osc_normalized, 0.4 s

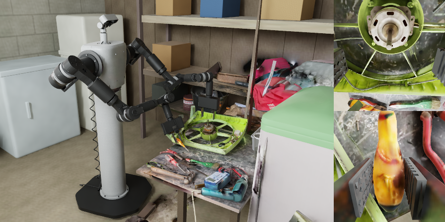R 483 43 74, 42 -14 -90, -71 -67 -23, 27. L 637 239 190, 1 1 -100, 98 -21 0, 80. Camera 1031 -1677 936, -32 88 -34, 94 34 0

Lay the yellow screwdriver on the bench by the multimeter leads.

[-0.001, 0.000, 0.147, 0.000, 0.000, 0.000, 1.00, 0.000, 0.000, 0.000, 0.000, 0.000, 0.000, -1.00]
